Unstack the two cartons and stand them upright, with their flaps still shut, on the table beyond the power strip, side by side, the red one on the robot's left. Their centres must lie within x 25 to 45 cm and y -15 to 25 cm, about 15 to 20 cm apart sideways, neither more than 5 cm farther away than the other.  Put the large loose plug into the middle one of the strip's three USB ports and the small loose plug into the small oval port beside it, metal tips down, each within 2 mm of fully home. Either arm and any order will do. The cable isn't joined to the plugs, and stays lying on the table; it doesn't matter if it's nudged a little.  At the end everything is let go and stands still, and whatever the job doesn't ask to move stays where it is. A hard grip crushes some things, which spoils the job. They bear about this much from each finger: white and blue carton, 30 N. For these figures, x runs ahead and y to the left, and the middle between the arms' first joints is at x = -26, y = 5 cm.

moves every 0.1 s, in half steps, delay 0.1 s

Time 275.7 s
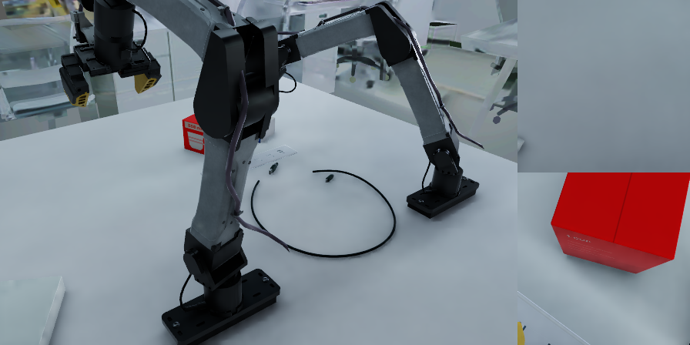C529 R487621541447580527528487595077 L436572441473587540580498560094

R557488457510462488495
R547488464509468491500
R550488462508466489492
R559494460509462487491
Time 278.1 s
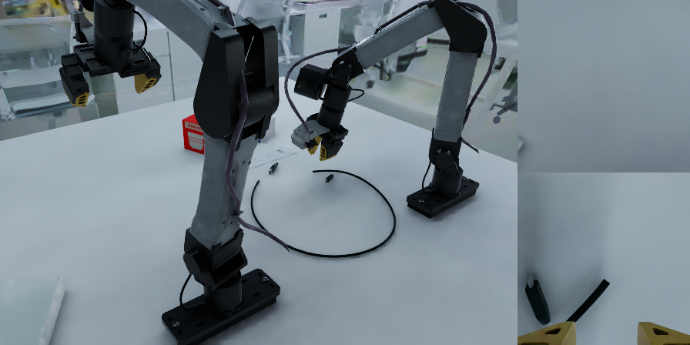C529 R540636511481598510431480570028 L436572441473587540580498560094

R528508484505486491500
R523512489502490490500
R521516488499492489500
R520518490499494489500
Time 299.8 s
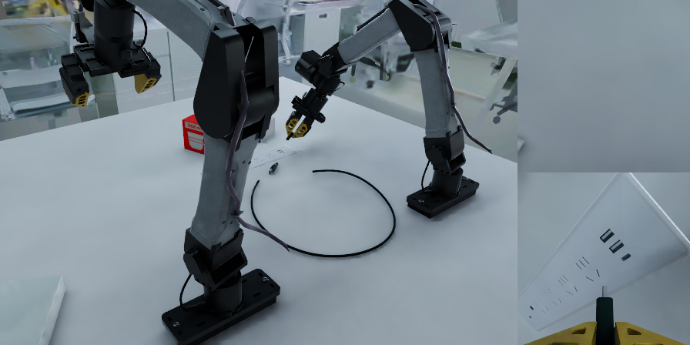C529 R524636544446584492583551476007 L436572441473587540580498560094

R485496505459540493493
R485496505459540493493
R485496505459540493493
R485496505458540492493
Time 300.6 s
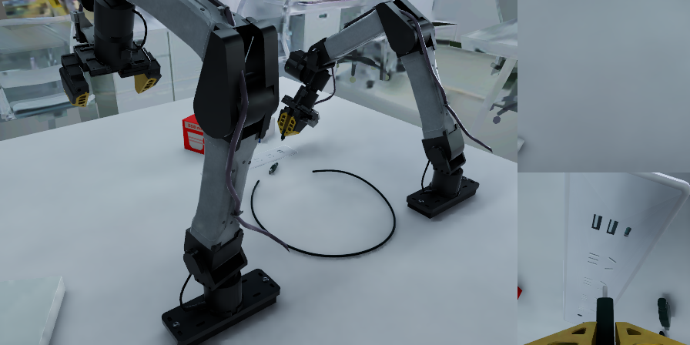C529 R519635543450584477570524433007 L436572441473587540580498560094

R495510507468530493493
R501514506477520494494
R504516507484514494493
R505516506488510495493
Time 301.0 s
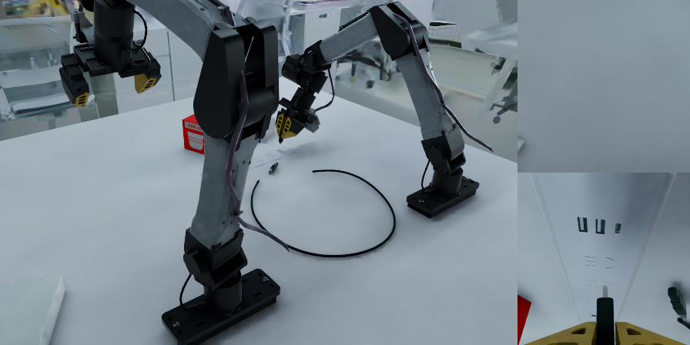C529 R518637543451582472562511423007 L436572441473587540580498560094

R505516506489508496493
R505518506491506495493
R505514506492506497493
R505508506495506498493
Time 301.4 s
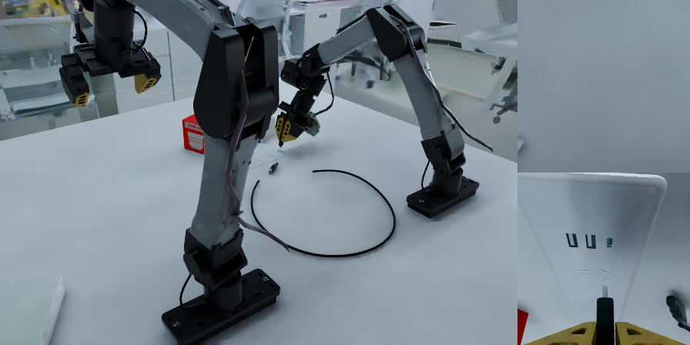C529 R518639543452582470561507421007 L436572441473587540580498560094

R505504506496504500493
R505504506
R505504506
R506504508
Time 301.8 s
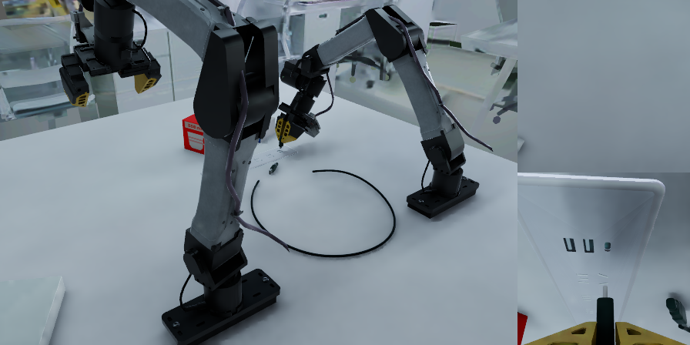C529 R518640543452582470561506421007 L436572441473587540580498560094

R505504506
R502502504
hold
hold
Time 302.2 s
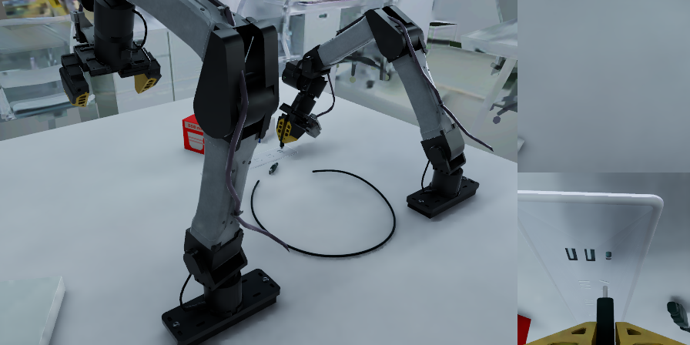C529 R518640543452582469560505420007 L436572441473587540580498560094

hold
R504502505500502500493
R507506510499504498493
R508508507
R506510504
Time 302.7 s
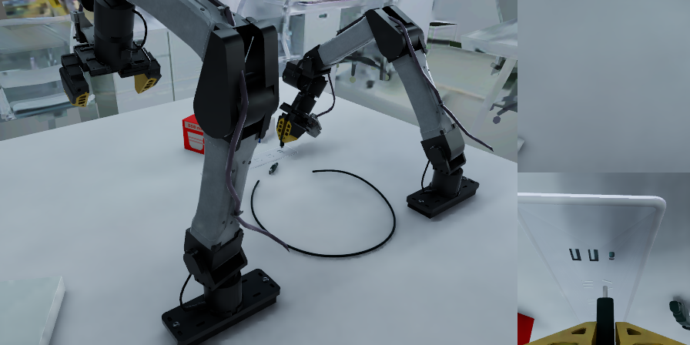C529 R519640544451582469559505419007 L436572441473587540580498560094

R504508500
R504508498
R504510498498500496493
R504510498
R504514498
R504514498499500498493
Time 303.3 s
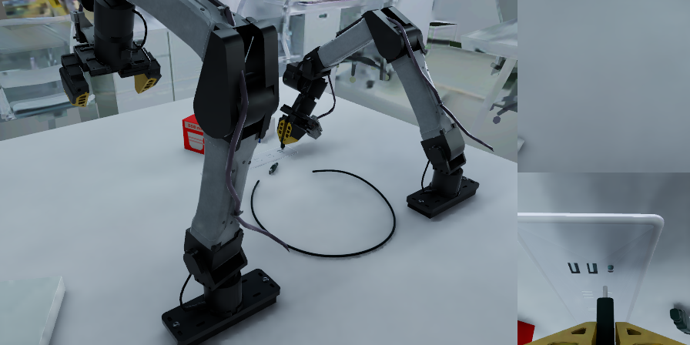C529 R519642544452582469559504419007 L436572441473587540580498560094

R505516497496500497493
R506520495496500495493
R505516497
R504508498
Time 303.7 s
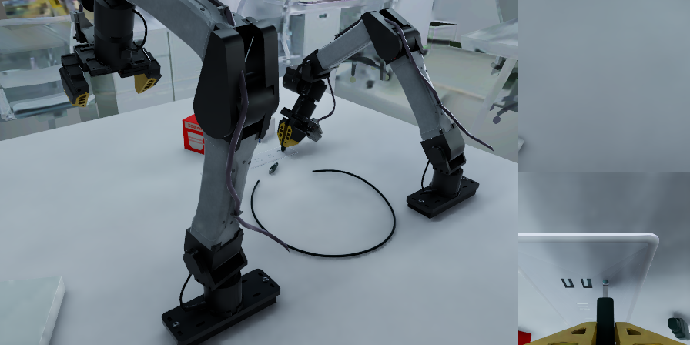C529 R519644544453582468559502419007 L436572441473587540580498560094

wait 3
R502508499
R501514502500498500493
R502520499
R502518499
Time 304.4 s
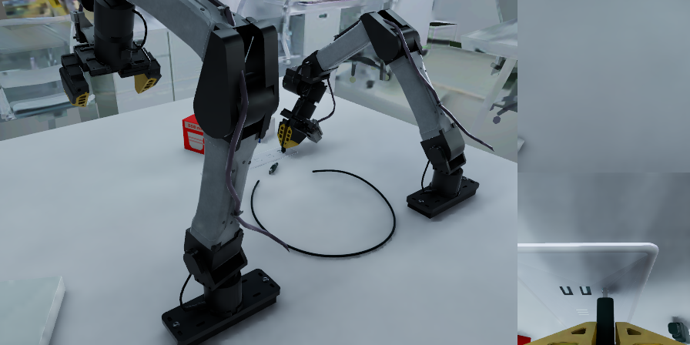C529 R519645544453582467558501419007 L436572441473587540580498560094

R502516499
R502516499
R502516499
R502516499
R502516499
R502516499
R502516499
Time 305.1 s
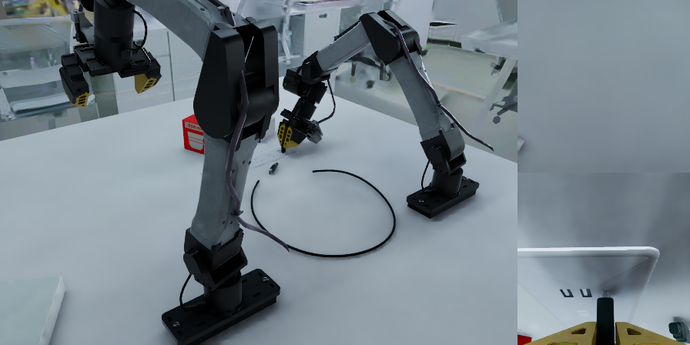C529 R519645544452581466558500419007 L436572441473587540580498560094

R502514499
R502508499
R502508499
R503508501
R504508500
R504508498
R502508499
R502508499
R502508499
R502508499
R503508501
R503504501 L517518516503508501494
R500498500 L535538532505516502494
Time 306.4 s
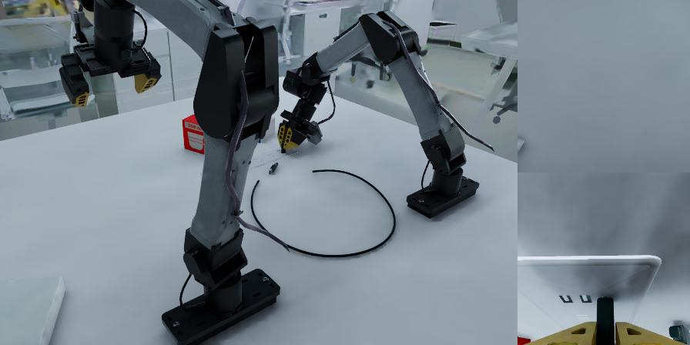C529 R519646544452581466559500419007 L436572442472587540580498560093

R498494501500500500493 L553554541507522501500
R498494501 L544540527505516497500
R498490501500500500533 L544538527507516496494
R498488501502500499533 L547542537508518498494
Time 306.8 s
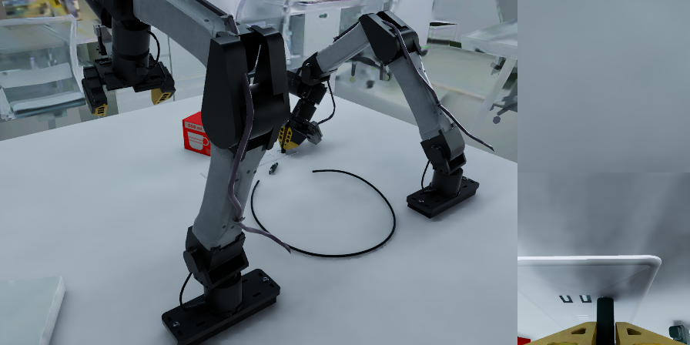C529 R519646544452581466559500419012 L442579447475586546586498551087

R499484503502500499521 L560554544510522497500
R497476504 L546540531507516496500
R496470502 L545542529506514495493
R495466503 L549544536508518498493
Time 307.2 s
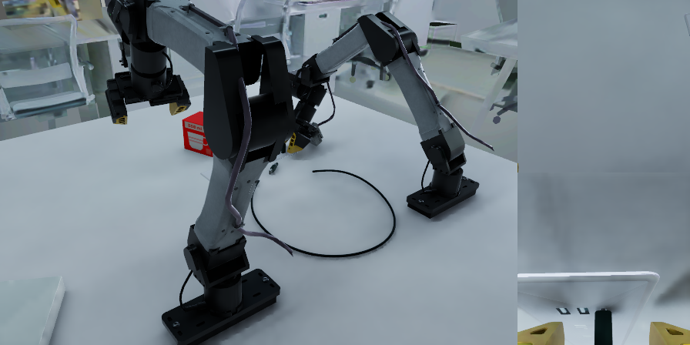C529 R520647544453581466559499419039 L449586454480583552591497540082

R495462503 L560554542507522496500
R495462504 L546542526505516496500
R491442509509500509500 L544542527505516496494
R488420512516500514500 L548544534508518498494
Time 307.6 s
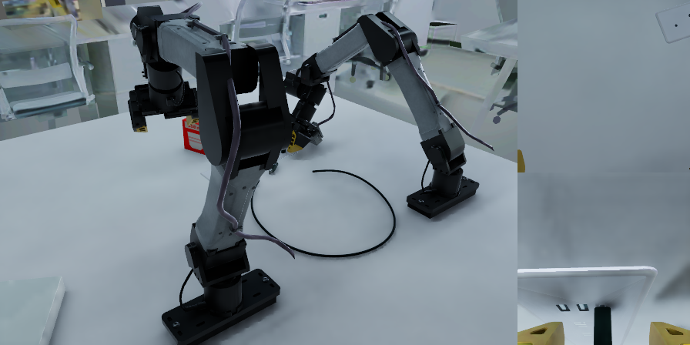C529 R520647544454582465559499419039 L456593460486581557595496530075

R485400514520500519500 L560554540508522498500
R486398511520500519500 L547544524505516496500
R494404510523494515500 L545544525505516496493
R505418506525490510500 L550546534507518496493
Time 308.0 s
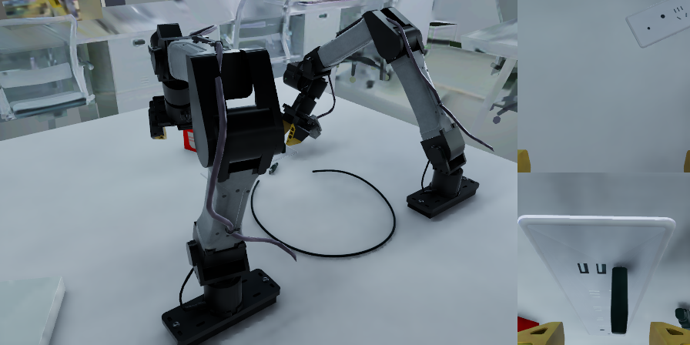C529 R519641546450581470559506419039 L463600467491578562598496519070

R512424505528488507500 L561556539507522496500
R511428504525490506500 L547550524500516496500
R516430501527486505508 L545556525498516496494
R522436500528484502508 L549556532503518496494
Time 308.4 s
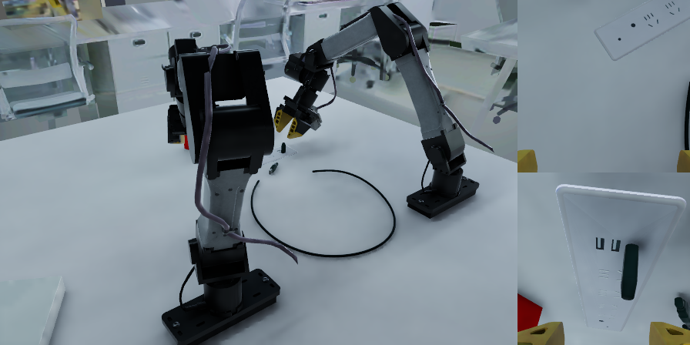C529 R519636547450583474563514423041 L470606473497575567600497508064

R529438499531480500500 L558566536503524496500
R523444498527484500500 L545558520498518496500
R525446497527484500500 L546556522498520496493
R530450494528482498500 L552556530502522499493
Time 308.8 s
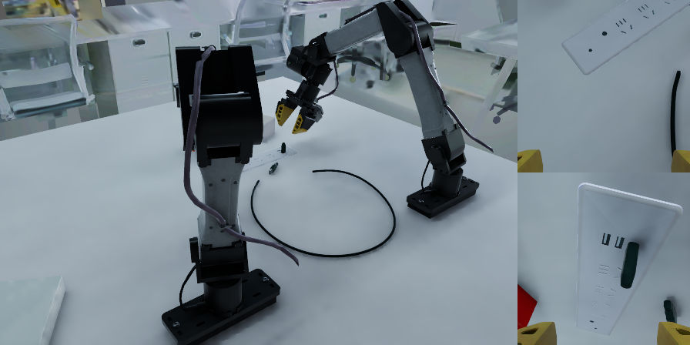C529 R522633548453586480569522431046 L477614479504572569600497498058

R534448492530480497500 L561566535502526499500
R528448493526484498500 L549560518497522499500
R529448495526484498508 L547558519498522501494
R532450493528482498508 L552556528503524501494
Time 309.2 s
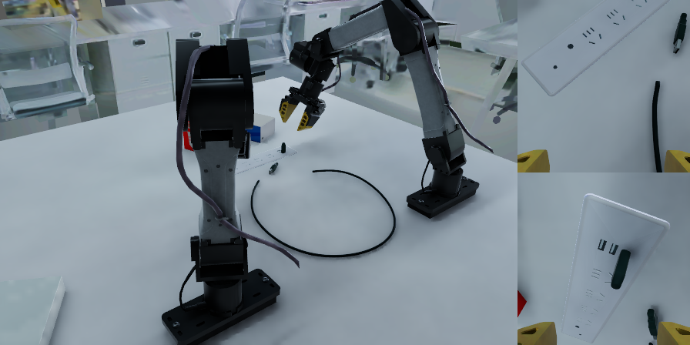C529 R525631549456589485575527440048 L484621486511569571599497487052

R537450493530480497500 L561568533503528501500
R530450494526484498500 L547562515498522501500
R529450495526484498500 L549560514498522501493
R532452493527484496500 L553556523503524501493
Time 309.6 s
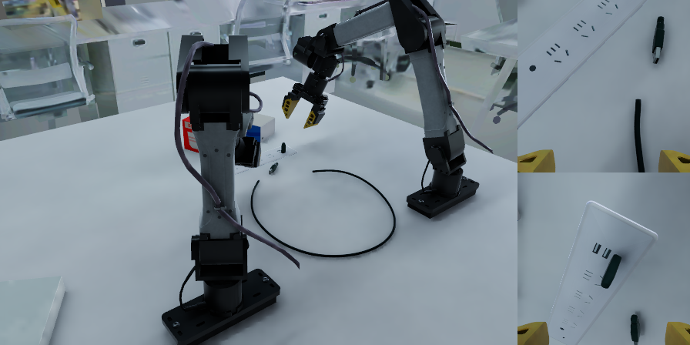C529 R528628549459591491580532450054 L491629493518566572597499477046

R535450494529480495500 L561566530504528503500
R530452494525484497500 L548556517499524503500
R534450492531480496508 L529532506498516501500
R543448492538476495508 L515506504500510500500
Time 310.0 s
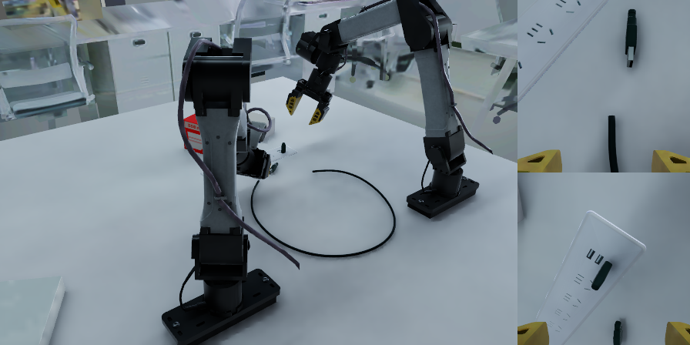C529 R532626550462593498585534460056 L498638496525566571594500467041

R547442495544470494508 L512496505502506499500
R547438500548466494505 L512498505
R547440500549466492506 L510498506
R548444499548466490500 L510498506
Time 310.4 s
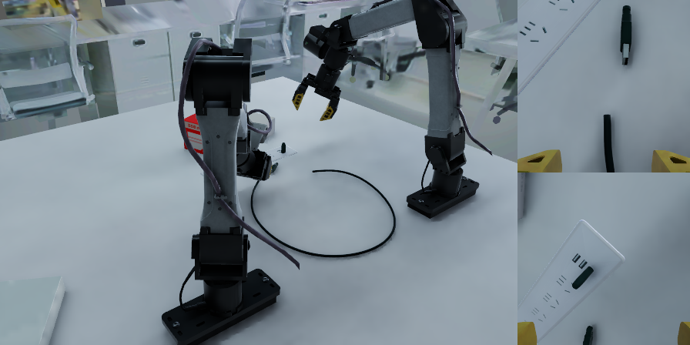C529 R538622550465593509591536479066 L498638496526566570594500465041

R551444500548466490506 L509498505
R551446500548466490505 L507496505
R551446500548466490507 L504494507
R551446500548466490505 L501496506
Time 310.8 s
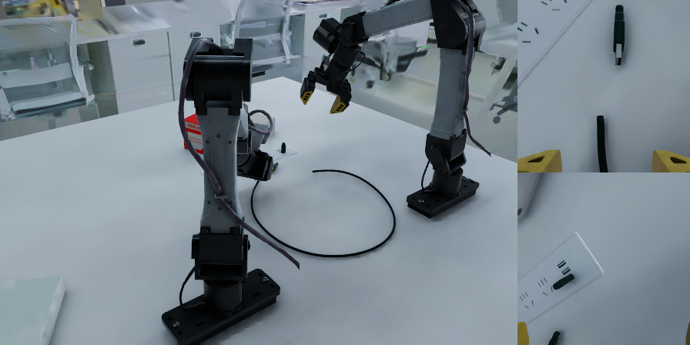C529 R544617551466591524594534503074 L499638497527566570593500464041

R552448497548466490506
R555448498549466487500
R558450501548468488506
R557450503548468488500
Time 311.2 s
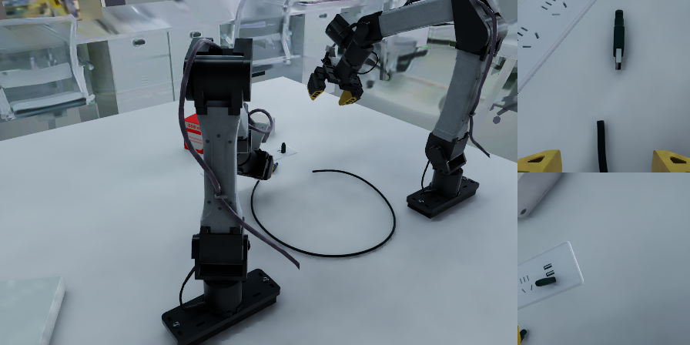C529 R549612551464586537592527528082 L500638497528566570593500463041

R554454500545470487506
R547458497540472487505
R542464495533478490500
R531472496523486493500
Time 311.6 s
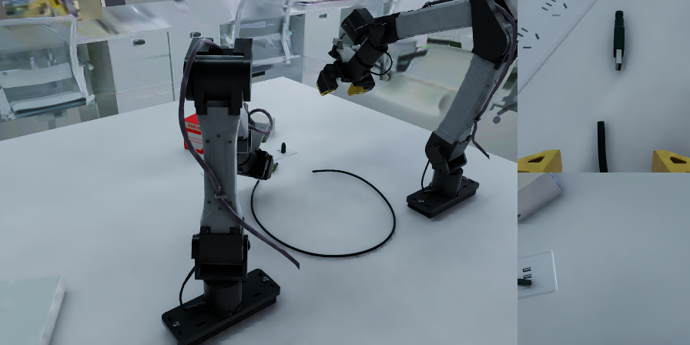C529 R555607553462579548588515546089 L500638497528566570593500463041

R528474493520488495500
R526476494519488497500
R530472492521488498500
R527470491521488498500
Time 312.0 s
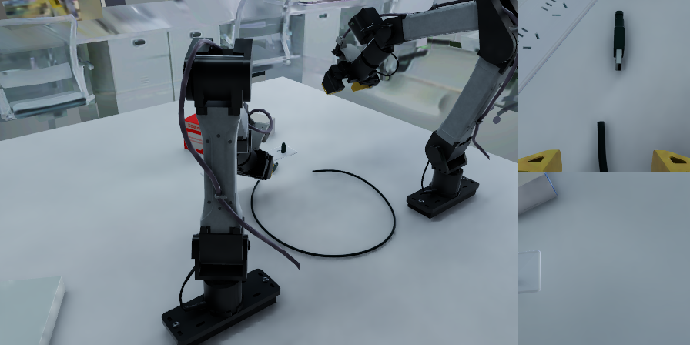C529 R558606554461576553585507553090 L500638497528566570593500463041

R525472488520488499500
R520476490515490499500
R514480489510494502500
R510482488506496504500
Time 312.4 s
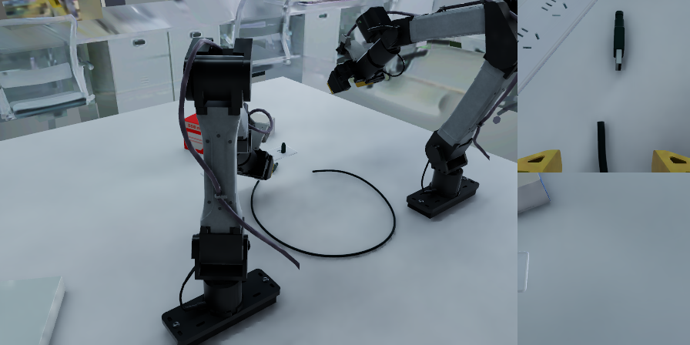C529 R561604554460572557582500557090 L500638497528566570593500463041

R509484487504498505500
R509482487505498506500
R507482488505498506500
R504484489503500505500
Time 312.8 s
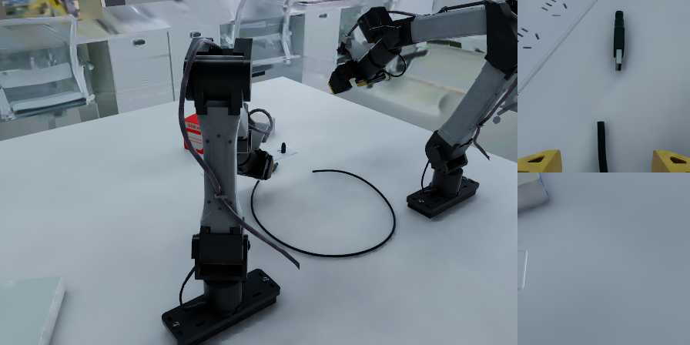C529 R561603554460571557581499558090 L500638497528566570593500463041

R501492493
R500500496
R501502497
R501502497
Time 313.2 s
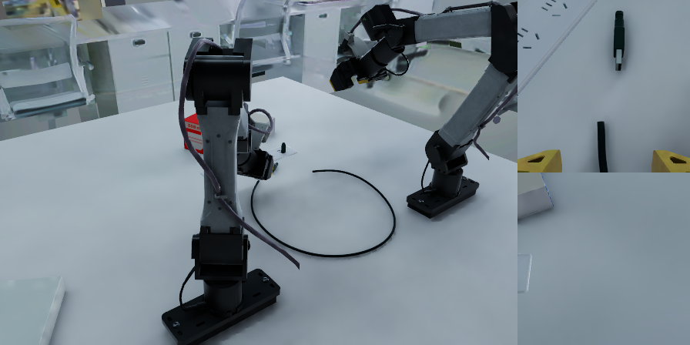C529 R562602553458570558581500559090 L500638497528566570593500463041

hold
hold
hold
hold
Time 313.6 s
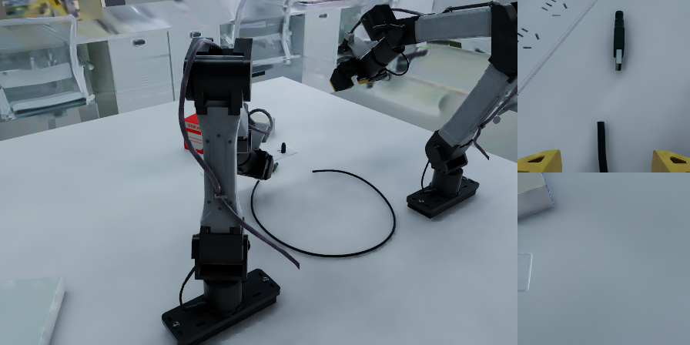C529 R562602553458570558581500559090 L500638497528566570593500463041

L514506524502502499500
L529512550
L533512555
L533512559501500502500
